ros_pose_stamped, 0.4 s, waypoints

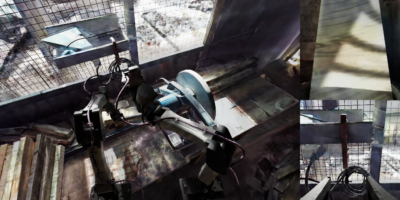R 400 98 446, 92 33 19, 34 -94 1, 40. L 429 191 76, 14 -43 -89, -94 -33 2, 70. Camera -106 30 875, 62 -3 -78, -7 -100 -2
right_pose: {position: {x: 0.3996, y: 0.0980, z: 0.4455}, orientation: {x: -0.625, y: -0.111, z: -0.761, w: 0.131}}
right_gripper: {position: 0.0396}
left_pose: {position: {x: 0.4289, y: 0.1906, z: 0.0763}, orientation: {x: 0.795, y: -0.560, z: 0.185, w: 0.141}}
left_gripper: {position: 0.0697}

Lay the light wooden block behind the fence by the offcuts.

right_pose: {position: {x: 0.3997, y: 0.0980, z: 0.4456}, orientation: {x: -0.625, y: -0.111, z: -0.761, w: 0.131}}
right_gripper: {position: 0.0402}
left_pose: {position: {x: 0.4300, y: 0.1905, z: 0.0763}, orientation: {x: 0.795, y: -0.560, z: 0.186, w: 0.141}}
left_gripper: {position: 0.0892}
